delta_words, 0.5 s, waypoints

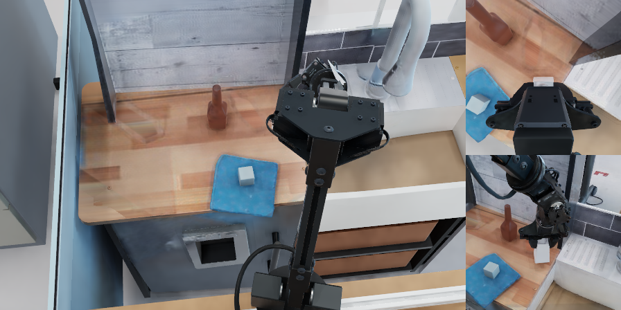R 96 780 533, -23 93 29, 77 0 63, 27. Camera 849, 0 87 50, 100 0 0

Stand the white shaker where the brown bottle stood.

R right 3 down 15 away 4 tipleft 1 open 27
